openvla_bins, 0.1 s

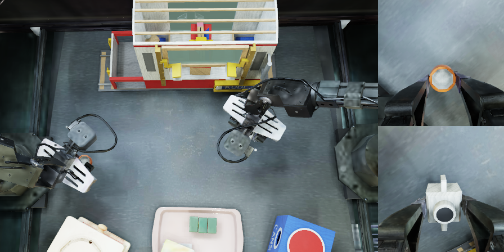R 148 16 953, -9 41 91, -83 -53 16, 42. L -266 94 927, 20 0 98, 79 59 -16, 34. Camera 976, 0 -26 -96

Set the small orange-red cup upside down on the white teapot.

120 126 130 129 129 134 0 128 128 128 128 128 128 0
